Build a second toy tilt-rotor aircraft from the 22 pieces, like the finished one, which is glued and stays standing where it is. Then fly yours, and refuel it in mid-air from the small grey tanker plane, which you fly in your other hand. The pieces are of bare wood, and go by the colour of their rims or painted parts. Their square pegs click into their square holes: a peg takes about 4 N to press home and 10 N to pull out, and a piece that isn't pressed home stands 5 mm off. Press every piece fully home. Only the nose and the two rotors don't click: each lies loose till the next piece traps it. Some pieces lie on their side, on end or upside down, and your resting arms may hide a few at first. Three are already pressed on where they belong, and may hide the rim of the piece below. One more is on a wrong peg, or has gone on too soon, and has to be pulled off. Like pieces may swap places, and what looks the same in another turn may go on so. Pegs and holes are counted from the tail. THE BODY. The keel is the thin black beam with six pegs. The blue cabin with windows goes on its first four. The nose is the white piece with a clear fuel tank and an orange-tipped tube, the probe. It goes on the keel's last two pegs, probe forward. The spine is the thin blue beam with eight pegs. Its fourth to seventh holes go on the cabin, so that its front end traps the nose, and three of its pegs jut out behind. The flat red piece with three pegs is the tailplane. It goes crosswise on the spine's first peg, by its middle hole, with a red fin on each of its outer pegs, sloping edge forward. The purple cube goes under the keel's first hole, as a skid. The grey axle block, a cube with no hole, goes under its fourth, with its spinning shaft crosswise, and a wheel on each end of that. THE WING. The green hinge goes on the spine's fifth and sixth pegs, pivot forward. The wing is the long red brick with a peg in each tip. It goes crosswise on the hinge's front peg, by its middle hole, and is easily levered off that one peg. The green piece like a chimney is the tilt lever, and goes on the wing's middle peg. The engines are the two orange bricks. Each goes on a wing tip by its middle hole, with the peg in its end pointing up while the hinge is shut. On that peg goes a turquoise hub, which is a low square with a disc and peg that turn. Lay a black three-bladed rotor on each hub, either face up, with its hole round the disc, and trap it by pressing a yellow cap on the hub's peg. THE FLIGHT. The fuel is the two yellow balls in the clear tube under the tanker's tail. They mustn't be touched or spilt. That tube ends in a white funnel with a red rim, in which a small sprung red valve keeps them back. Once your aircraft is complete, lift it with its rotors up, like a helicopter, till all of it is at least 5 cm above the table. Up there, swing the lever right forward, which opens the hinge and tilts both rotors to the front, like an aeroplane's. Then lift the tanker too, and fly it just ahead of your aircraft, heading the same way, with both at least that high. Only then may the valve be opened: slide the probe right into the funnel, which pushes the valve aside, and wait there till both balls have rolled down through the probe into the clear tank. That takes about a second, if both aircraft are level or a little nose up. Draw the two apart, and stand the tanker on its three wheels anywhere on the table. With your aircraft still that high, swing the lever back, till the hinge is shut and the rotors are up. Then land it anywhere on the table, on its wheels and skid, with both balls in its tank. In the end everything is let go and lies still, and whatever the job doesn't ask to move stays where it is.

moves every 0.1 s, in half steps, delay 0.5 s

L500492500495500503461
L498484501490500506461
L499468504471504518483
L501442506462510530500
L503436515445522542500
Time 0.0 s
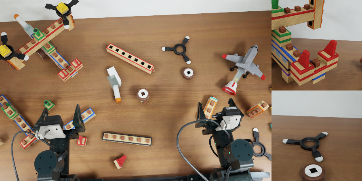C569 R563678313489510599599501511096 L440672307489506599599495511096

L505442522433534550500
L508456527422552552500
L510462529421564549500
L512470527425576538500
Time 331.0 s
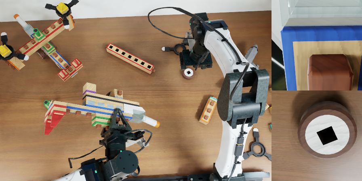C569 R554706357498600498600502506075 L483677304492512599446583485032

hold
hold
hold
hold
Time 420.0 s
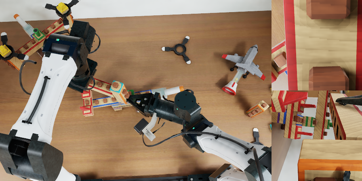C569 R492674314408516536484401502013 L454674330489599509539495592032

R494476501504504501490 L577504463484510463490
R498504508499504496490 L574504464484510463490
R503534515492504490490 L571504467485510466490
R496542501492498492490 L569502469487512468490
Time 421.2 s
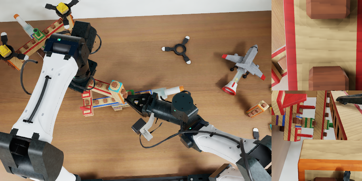C569 R491675314408514537487401504013 L453674329488599508538497592032

R505500503502500499490 L509502498499500487490
R503498503 L499500504501500494490
R503494503504500501490 L491498510506498501490
R501496502 L492498506
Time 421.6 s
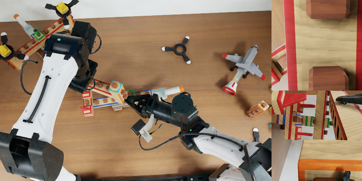C569 R491674314409514538486401504013 L454674329488599508539497592032

R501496502 L495498505504500501490
L498500501502500499490
R501498502 L502500499501500496490
hold
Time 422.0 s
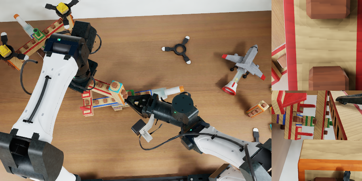C569 R491674314409514538486401504013 L454674329489599508539497592032

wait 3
R502498500502500499514
R500498500500498498507
L499500496
L499500496
L499500496
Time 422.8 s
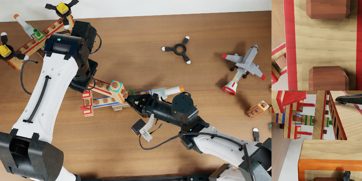C569 R491674314409514538486401503013 L454674329489599509539496592032

hold
hold
R515490497501504502500 L499496498
R530486495503506505500 L500496498
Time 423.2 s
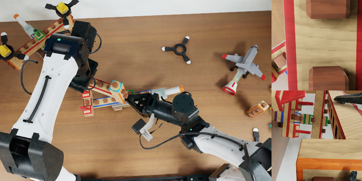C569 R491674314409514538486401502020 L454674329489599509539496592032

R557480485505508505500 L498496500
R580484474503508505500 L492500500
R571498467500502502500 L485502503500500510490
R549518458495492497500 L483502504500498510490
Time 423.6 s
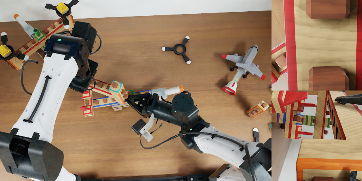C569 R491674314409514538486401503020 L454674329490599508539496592032

R520548458486486490500 L486500505500498508490
R505552460485484492500 L490500506
R499544469487488495500 L495500505
R500544475489492495500 L499502504
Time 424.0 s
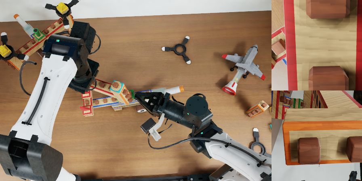C569 R503665314411506546491400496020 L456674329495600508540495592032

R501542478489494495500 L499502504
R501542480489494495500 L501502504
R501540480489494495500 L501502504
R503540480489494495500 L501500504
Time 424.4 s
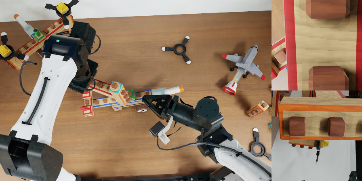C569 R505666311410509542489401498020 L455674329491599509540495592032

R501530486491496496500 L501498502
R500518492495498497500 L501498502
R499510496
R499508496
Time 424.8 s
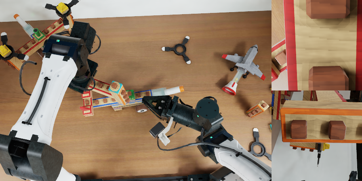C569 R505667310409510541489401499020 L455674329491599509540496592032

R499506498
hold
hold
hold
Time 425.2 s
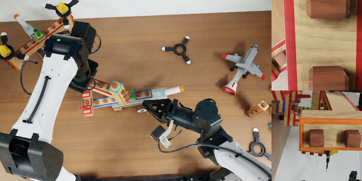C569 R505671309409512539487401502020 L455674329491599508540496592032

hold
R512492501502502500500 L498500500
R527486500503506503500 L494500499502498499490
R529474509501508504500 L504498509508512494490
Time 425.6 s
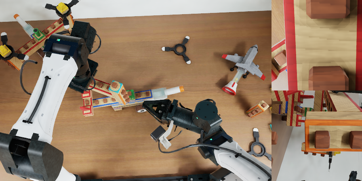C569 R505672308409513539487401503020 L455674329491599508540496592032

R528468519497510505500 L512496517513526489490
R534468541475520509500 L525490533524550485490
R541454561460532513500 L536484537531570483490
R552442574448546521500 L544468541540588487490
R564442579441558523500 L550456541547598491490
R566458567439560525500 L551448537554602498490
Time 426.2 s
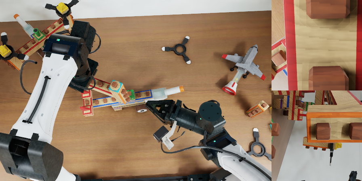C569 R509672309410515542486401505020 L455674331492599511541493591032

R564466558443558524500 L550444532557602503490
R552472543454550520500 L549438526563602511490
R542472532467542517500 L548434524568602516490
R532476522478532513538 L548444513574602526490
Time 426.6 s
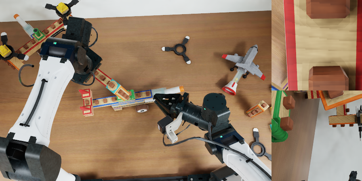C569 R517673316419529551492408539020 L462671344509594534569470566032

R527480517485526511538 L547454509581602531490
R537482519487532511518 L544480496583598538490
R546484523487542513500 L540498489586592543490
R568496526479560518500 L537508476592586546490
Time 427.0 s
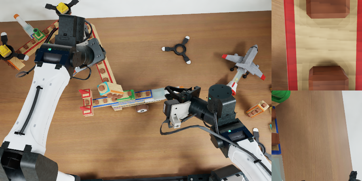C569 R525675321432543559510426566020 L470661353528579555590458514032

R584514526472576522500 L533508467597580550490
R602530520467590525500 L529504454601574552490
R614540514465598529500 L526500442605568553490
R621536510470604532500 L525498430606560556490
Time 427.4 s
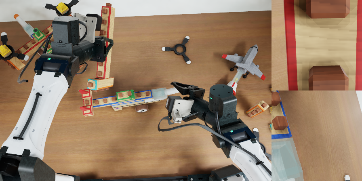C569 R529677321437548561519433572057 L476657358544560567590476463032

R624532505476608531500 L521498421608554556490
R627528495484610533500 L518496414604548555490
R630524488490612533500 L516494413603542553490
R631520477499614533500 L515488417594534547490
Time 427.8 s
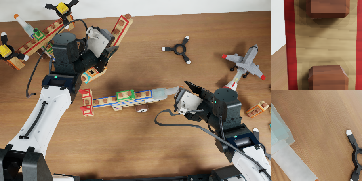C569 R540680323456554572549447569057 L481659357559535573570523432032

R630516471503614530500 L512486423585528542490
R628510460512614527500 L508484438568520533490
R628506454519614525500 L506482450558514526490
R622500446526610520500 L505482462543510518490
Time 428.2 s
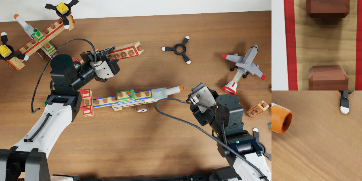C569 R556688322486561578583464543057 L484660347571512570541573446032

R616492443533608518500 L501484469534508514490
R602488444534596512500 L500486475524504510490
R589484447535586508500 L499490477517502508490
R572480455534572506500 L499494479511502505490
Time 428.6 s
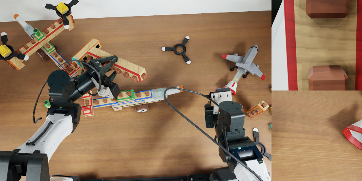C569 R574692316520564575597477494057 L486658338578499562520595476032

R561478461530562503500 L498492481510502502490
R548478470527548500500 L498496481508502502490
R538480476523538499500 L498496483508500502490
R528484484517526498500 L497496487506500501490
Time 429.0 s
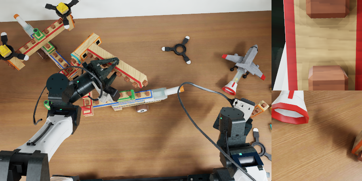C569 R588694308548559565585488448057 L487657336581495559514598489032

R521486489511518496500 L497494493
R516488492509514498500 L499496496
R514488493507512497500
R514488495507510497500
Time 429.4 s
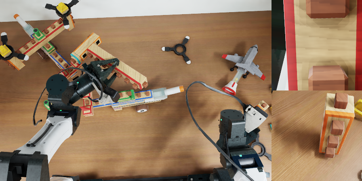C569 R595693303562554557569497428057 L487657335581495558513599491032

R514488495507510497500
R509490496505508497500
R506492499505504497500
R502494500
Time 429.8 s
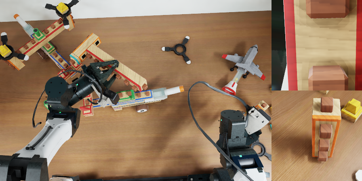C569 R596692302565552555565499424057 L486656334581494558512599493032

R500496500
hold
hold
hold
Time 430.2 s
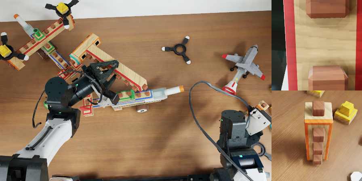C569 R598692301568551553562500421057 L486656333581494558512599493032

hold
R504510499496502501500
R511518498493504503500
R525532508489506504500
